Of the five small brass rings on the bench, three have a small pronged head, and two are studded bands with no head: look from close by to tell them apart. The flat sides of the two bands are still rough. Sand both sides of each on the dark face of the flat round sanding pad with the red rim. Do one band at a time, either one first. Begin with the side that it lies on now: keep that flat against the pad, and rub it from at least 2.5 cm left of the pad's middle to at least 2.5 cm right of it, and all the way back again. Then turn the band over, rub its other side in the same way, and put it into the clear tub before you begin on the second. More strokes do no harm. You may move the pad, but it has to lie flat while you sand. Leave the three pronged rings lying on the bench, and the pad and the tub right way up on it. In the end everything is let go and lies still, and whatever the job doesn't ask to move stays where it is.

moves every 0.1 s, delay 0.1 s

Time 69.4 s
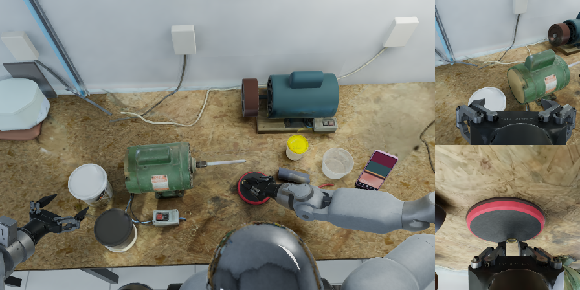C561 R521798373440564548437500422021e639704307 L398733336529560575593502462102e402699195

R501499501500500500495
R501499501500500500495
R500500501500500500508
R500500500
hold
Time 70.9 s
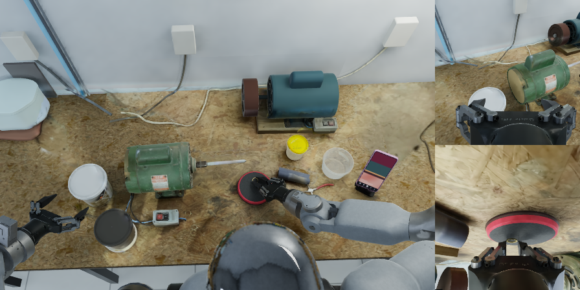C561 R531798376447558562424500435021e642705301 L398733336529560575593502462102e402699195

R515501501500505501500
R516501502500505500500
R515501502500507500500
R514501502500508500500
R509501501500509500500
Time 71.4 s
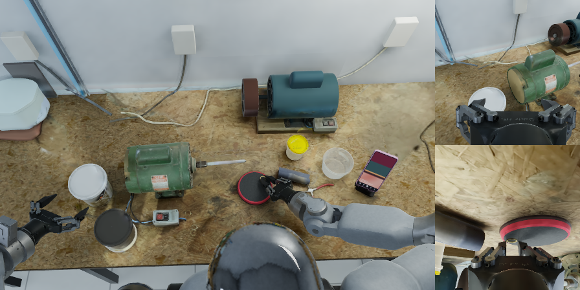C561 R538798378453557568418500443021e643706298 L398733336529560575593502462102e402699195

R506501500501509500500e497512497
R497501496501510501500e494517500
R494501494500512501500
R489501490499510501500
R485501487499507501500
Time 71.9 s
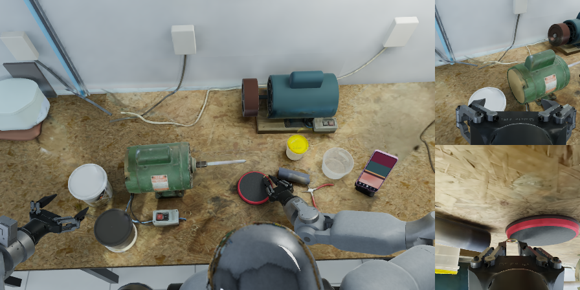C561 R541798378470556577407502463021e640712299 L398733336529560575593502462102e402699195

R483501486500504502500
R482501486500502502500
R485502486
R484501486
R485501486
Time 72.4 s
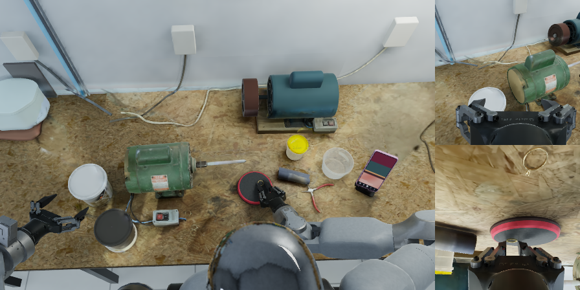C561 R536798373473555579406501467021e636718301 L398733336529560575593502462102e402699195

R485501486
R486501487501499501500
R486501487e493513497
R487502487e493513497
R485501487
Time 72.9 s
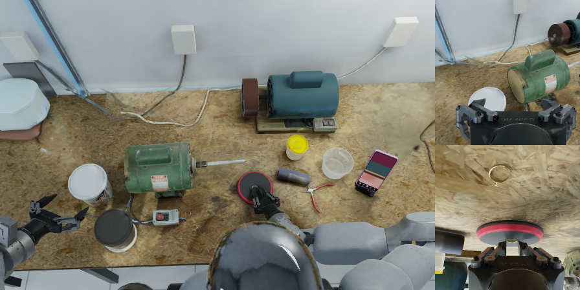C561 R530798368473554580406501467021e633723302 L398733336529560575593502462102e402699195

R484501486
R485501485
R486501486500500501500
R486501487
R489501490
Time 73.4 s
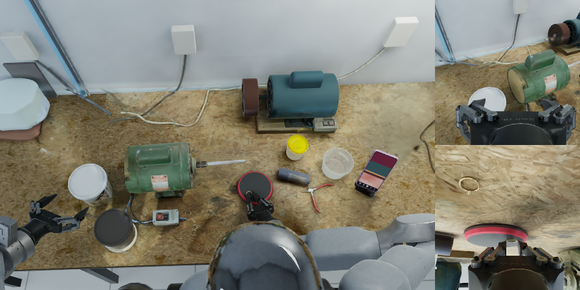C561 R524798362473553580405500467021e629727302 L398733336529560575593502462102e402699195

R493501493500499501500
R495496495
R497491496
R498482498
R500476500
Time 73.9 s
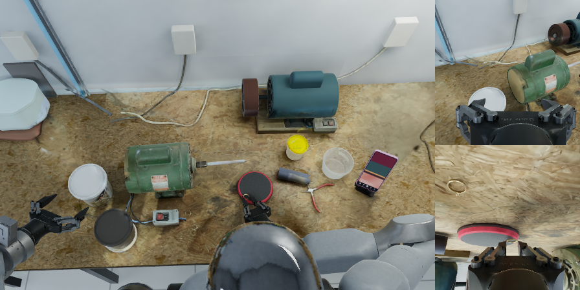C561 R522796360471554579406500466021e629728302 L398733336529560575593502462102e402699195

R499482501e503500495
R499492501e501503494
hold
hold
hold
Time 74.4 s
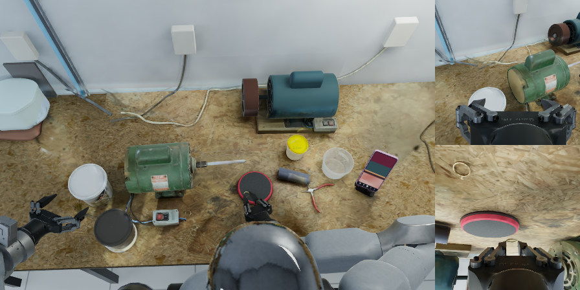C561 R522791360471553580406500467021e630727301 L398733336529560575593502462102e402699195

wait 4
R505493501499503499500
R511487503497505499500
R516479508495507499500
R522475513495509498500
R522475518496509499500e505494498
R523479519495509500500e505495497
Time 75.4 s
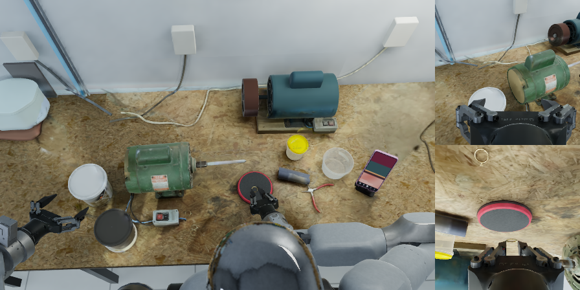C561 R530784363482560578403500477021e631725302 L398733336529560575593502462102e402699195

R527483521494510500500
R527484523495510499500
R528486524495510499500
R529490524495510500500
R531491524495510500500
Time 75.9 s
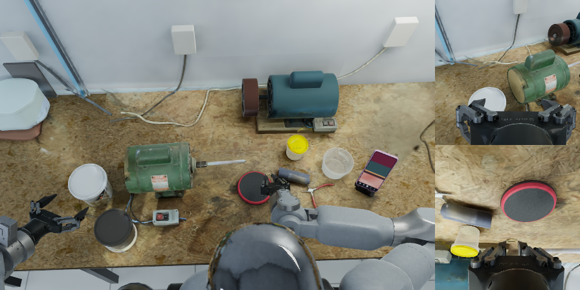C561 R543777373495570571400499494021e634720303 L398733336529560575593502462102e402699195

R533494522495510499500
R534494519495511500500
R535496516494511500500
R537496512495510500500
R538496509495510500500
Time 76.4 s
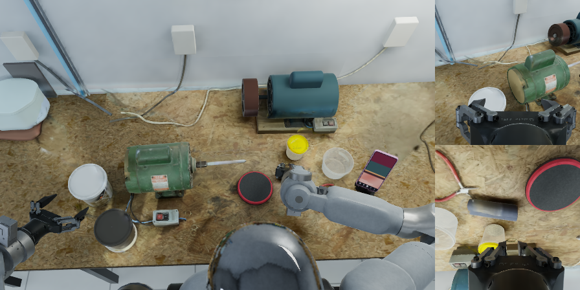C561 R560775381508578562401499513021e637714302 L398733336529560575593502462102e402699195

R538498503494510501500
R538497502494510501500
R538498499494510501500
R537498498495511501500
R538499496495511501500
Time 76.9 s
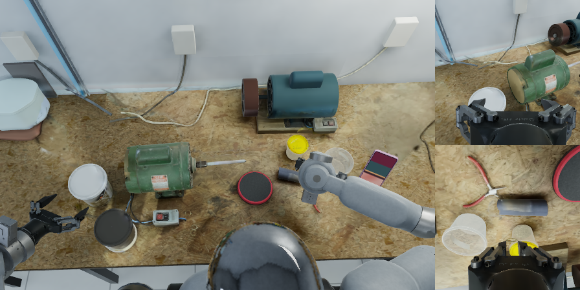C561 R578775381515585550405500530021e643708297 L398733336529560575593502462102e402699195

R537500495494510502500e511481488
R524499498497506501500e508483494
R521500500498506501500
R521503497496506502500
R524502499496507501500
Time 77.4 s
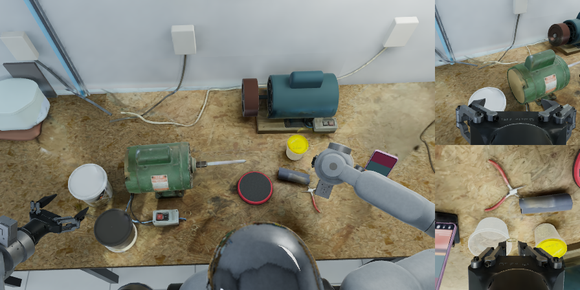C561 R591776378518589541409500541021e647702293 L398733336529560575593502462102e402699195

R514500501498504500500
R511501501
R512502500500502501500e504489496
R513503501e504488496
R512502501
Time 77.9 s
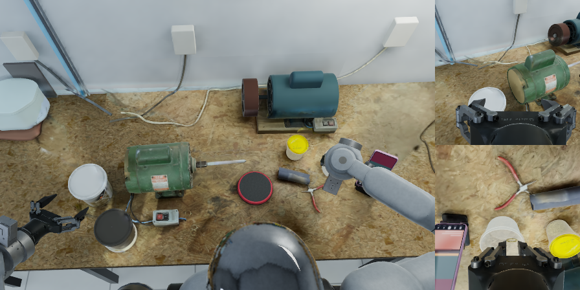C561 R596776379519590539411499545021e648699290 L398733336529560575593502462102e402699195

R508502500499501500500
R507502500
R507502500
R507502500499501500500
R507502500e501493501
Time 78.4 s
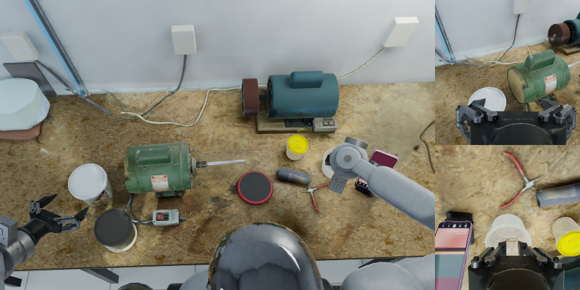C561 R600777379519590538411499546021e649697289 L398733336529560575593502462102e402699195

R504501500e501494502
R503500500
hold
hold
R503512505
R506522510
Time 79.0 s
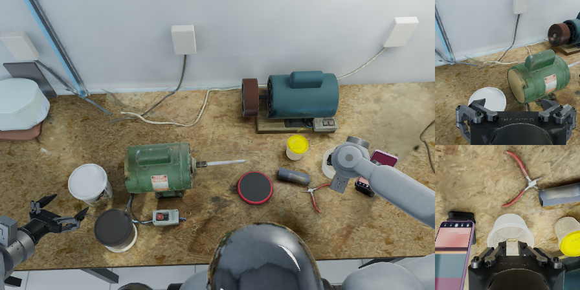C561 R601778380519590538411499546021e649696289 L398733336529560575593502462102e402699195

R507530511
R507529510
R505521505
R504517504
R502516506
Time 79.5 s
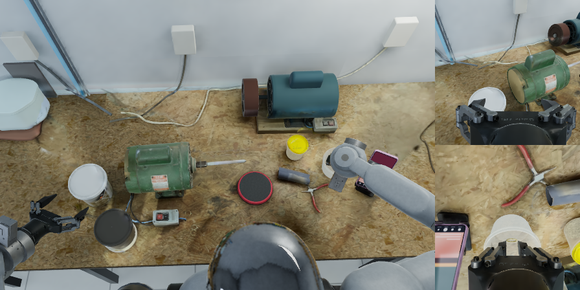C561 R604789384519591538411499546021e648699292 L398733336529560575593502462102e402699195

R503516505
R502513504
R502510503
R501509502
R501508502
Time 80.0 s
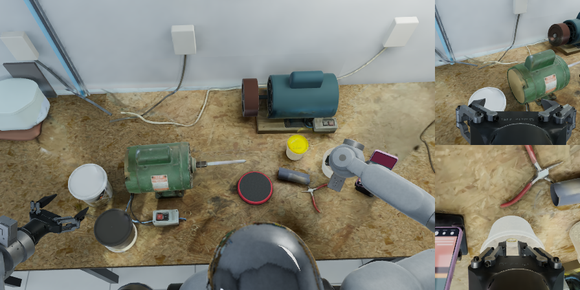C561 R606795387519591538411499546021e647701293 L398733336529560575593502462102e402699195

R501507502
R501506502
R501507502
R500506501
R500504500
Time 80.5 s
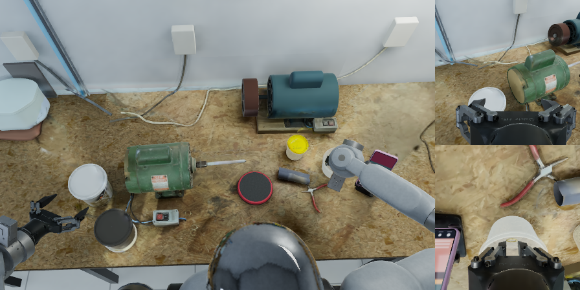C561 R606798388519591538412500547021e646702294 L398733336529560575593502462102e402699195

R499502500
hold
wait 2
R499498499500501500514
R498494498500501500510
R494477491500500500506
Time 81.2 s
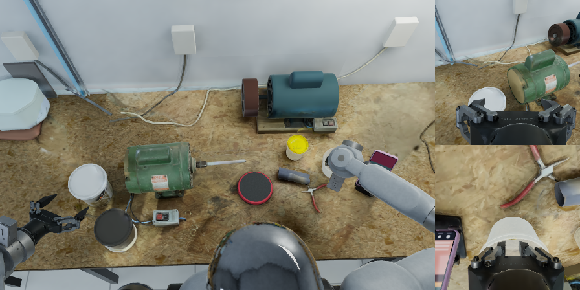C561 R606798387520591537412500547027e646702294 L398733336529560575593502462102e402699195

R491461486
R489450484
R487448482
R492467491
R496487499
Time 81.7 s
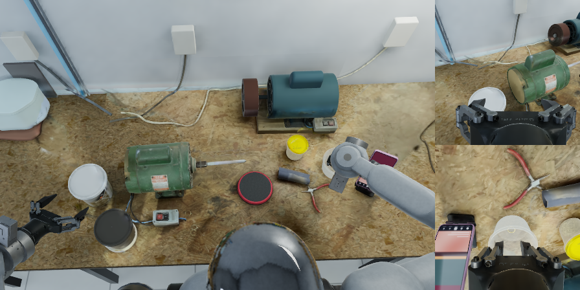C561 R601778380520591538412500547031e649697290 L398733336529560575593502462102e402699195

hold
hold
R493499496500498500500
R486499493500497500500
R477499490501490499500
R470500488503483499500
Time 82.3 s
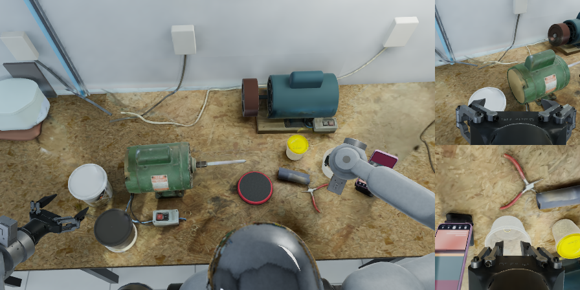C561 R597777378518590540409500541031e649696289 L398733336529560575593502462102e402699195

R468501485503480499500
R470502484502481499500
R470501484502481499500
R470501484502481500500
R470501484502481500500
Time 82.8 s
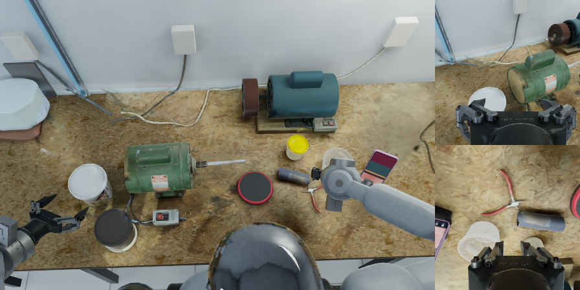C561 R581777371503587549400500507031e651695285 L398733336529560575593502462102e402699195

R471501484503481500500
R470501484503485503500
R470502483501489506500
R468501484500497511500
R469501484499503515500
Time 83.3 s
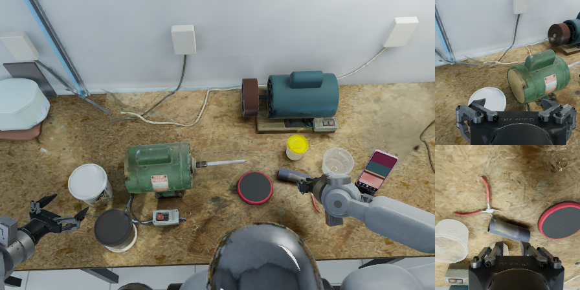C561 R567777365486584552401493485031e652694281 L398733336529560575593502462102e402699195

R468501483496505517500
R469501483495505518500
R468499486495504517500e500507494
R469500485493504516500e499509496
R468499487491504517500
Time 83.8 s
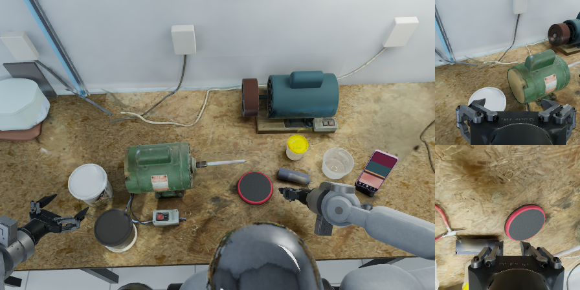C561 R551778357465581547407463495031e652695278 L398733336529560575593502462102e402699195

R469499487490504516500
R471500490490504514500
R469500489488503514500
R470499489487503513500
R471499490487503512500
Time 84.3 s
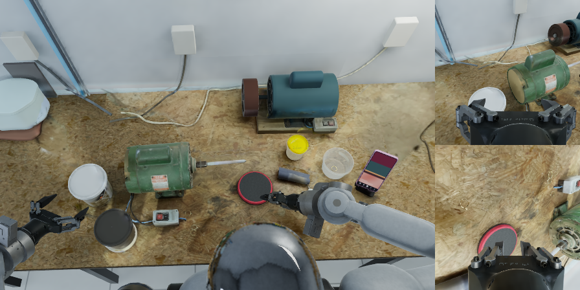C561 R533777348444577532423438514031e651700281 L398733336529560575593502462102e402699195

R471500490486503511500
R471501490485502510500
R474501491485504509500e490522511
R476501492486507507500e490522509
R478502493487511506500
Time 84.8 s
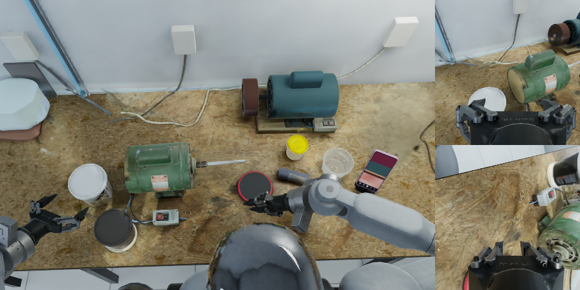C561 R519778342433573516436433538031e647708287 L398733336529560575593502462102e402699195

R479501493488513506500
R480502491487513506500
R478501490488512506500
R478501492488513506500
R478501491487513506500
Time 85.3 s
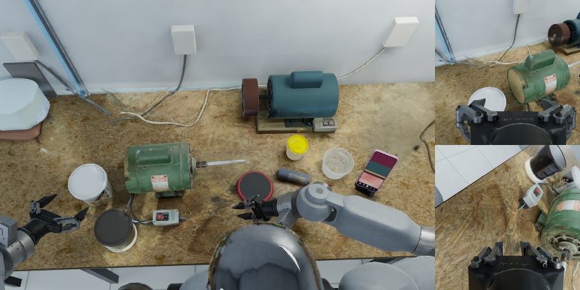C561 R510779339431570516453439564031e643715289 L398733336529560575593502462102e402699195

R479502491487512506500
R479502491488512506500e488524497
R479504492488512506500e487526495
R478504491487512506500
R480505493487513506500
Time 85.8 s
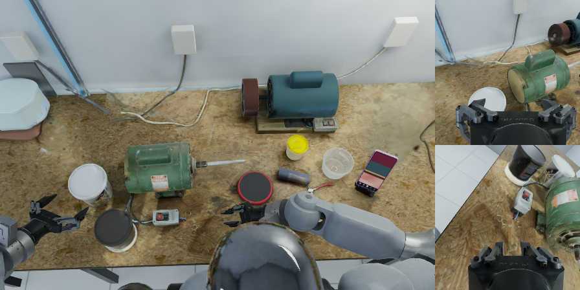C561 R500781334428567517476453585031e637726288 L398733336529560575593502462102e402699195

R480506494487513506500
R481508493486512506500
R480508494487512506500
R482509495487512505500
R481510493486512505500
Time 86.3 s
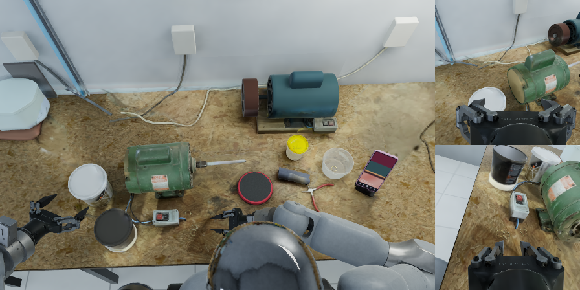C561 R490784331425564517501475597031e630737285 L398733336529560575593502462102e402699195

R483511496486512504500
R485511496487511503500
R489507499492508502500
R492507498496504501500
R493507498498502501500
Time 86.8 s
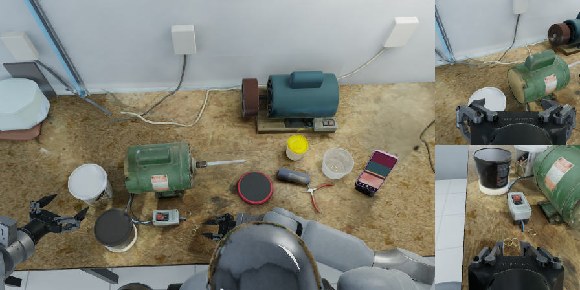C561 R483789329425564518519495598031e623745282 L398733336529560575593502462102e402699195

R493507498498501501500
R494505498498501501500
R495504499
R495504499498501500500e499498509
R495504499e500496511
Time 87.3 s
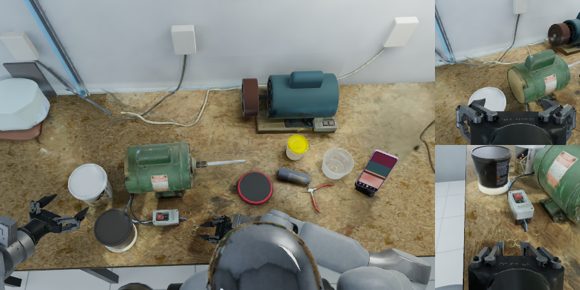C561 R480792328425564517522499598031e621747282 L398733336529560575593502462102e402699195

R496504500499501500500
R497502500
R498501500
Re502496506
Re502496506
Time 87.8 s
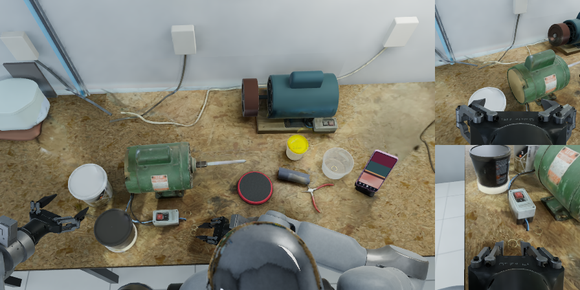C561 R479793328425564517523501597031e620746284 L398733336529560575593502462102e402699195

hold
hold
hold
Re505491512
Re509483524
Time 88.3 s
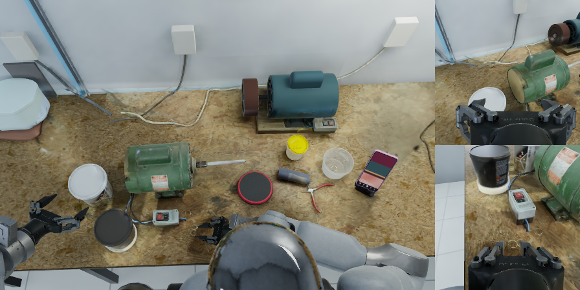C561 R478793328425564517523501597031e621744288 L398733336529560575593502462102e402699195

Re509479529
Re508477531
Re507474533
R503501501e506471536
R503502501e505468537
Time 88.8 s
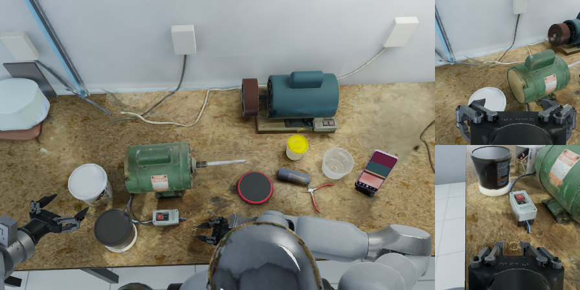C561 R478793327424563517522500598031e623737298 L398733336529560575593502462102e402699195

R504502501e503467537
R504503501e501468535
R505503502
R504502502
R503502501
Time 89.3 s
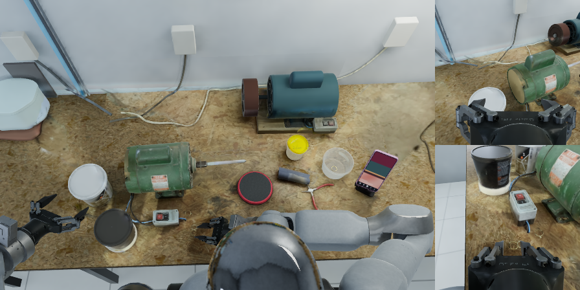C561 R478793328425564517522500598031e624728309 L398733336529560575593502462102e402699195

R502501501
hold
hold
R496504499
R492507497
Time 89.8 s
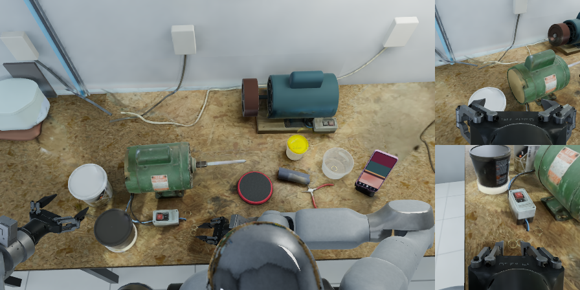C561 R479793328425564517523500597031e624726311 L398733336529560575593502462102e402699195

R491509497
R495506498e493497510
R496505499e494495511
R496505499
R496506498
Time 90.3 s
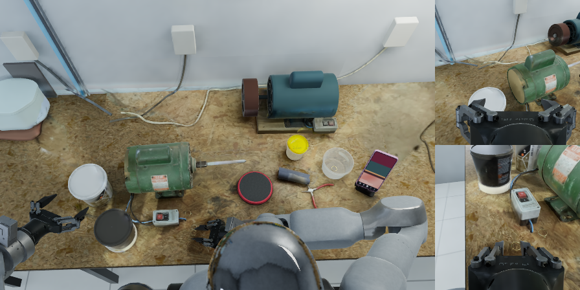C561 R475796327425564517523500597031e620727314 L398733336529560575593502462102e402699195

R496505499
R496505499e493497509
R495505499e493496511
R497504499
R499502500
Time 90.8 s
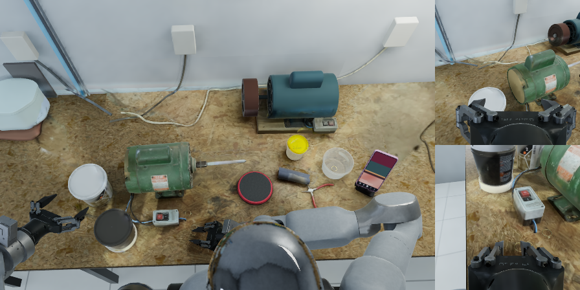C561 R473798326425564517523500597031e618727316 L398733336529560575593502462102e402699195

hold
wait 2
R501505500
R501508500
R502509500
R501508499
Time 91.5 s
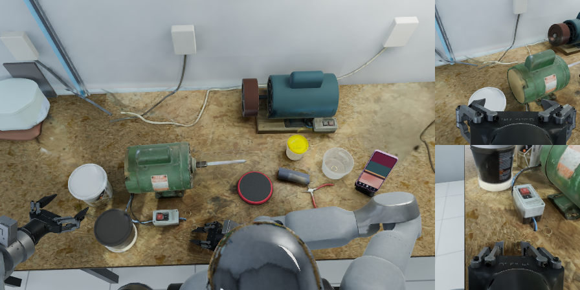C561 R474800326425564518523500597031e617727317 L398733336529560575593502462102e402699195

R501505498
R500502498e498497504
R501502496e499496504
R502502495
R502502492
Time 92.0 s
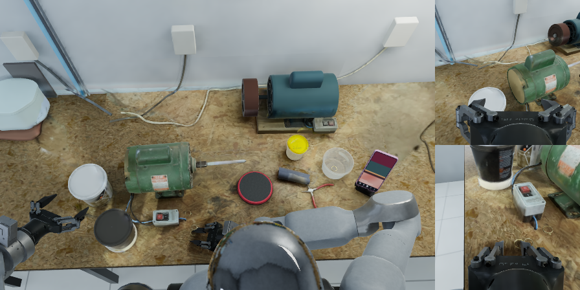C561 R474801326425563518523500597031e617726317 L398733336529560575593502462102e402699195

R502502489
R503502488
R503502488
R503502489
R503502488e499498502
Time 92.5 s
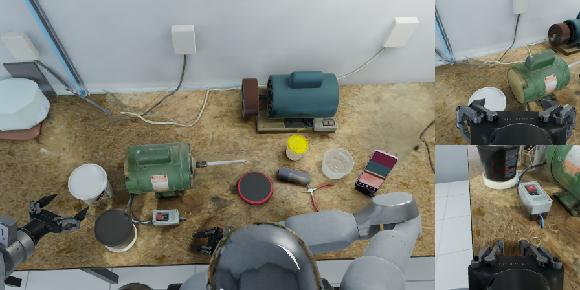C561 R474801321425563518523500597031e618727317 L398733336529560575593502462102e402699195

R502500493e499495505
R501498498
R500495501
R500492501
R500493506
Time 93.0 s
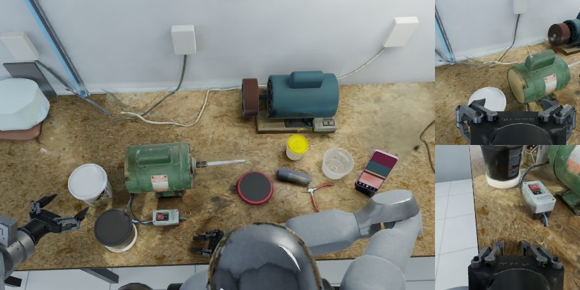C561 R475800320425564517523500597031e618725318 L398733336529560575593502462102e402699195

R500496510
R500498510
R501499506e498493507
R501500505e498493507
R500501505
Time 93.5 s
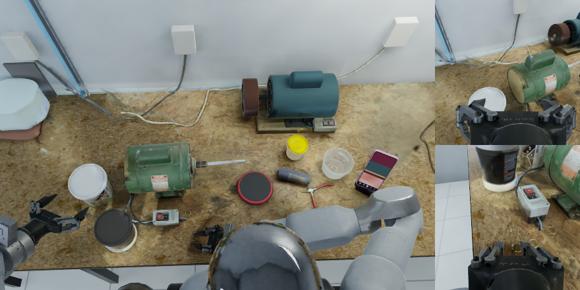C561 R474798323425564517523500597031e617723319 L398733336529560575593502462102e402699195

R500502506
R499501506
R499501505
R499500503
hold
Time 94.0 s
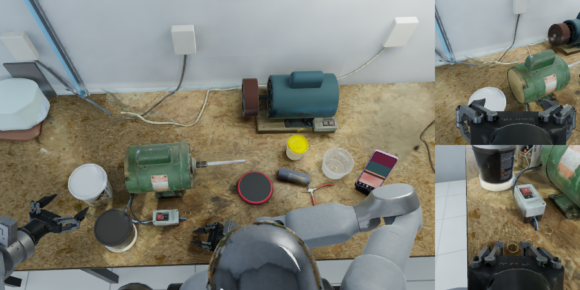C561 R474799325425564517523500597031e617722321 L398733336529560575593502462102e402699195

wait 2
R500501501
R501504501
R502505501
R503506499
R503507498
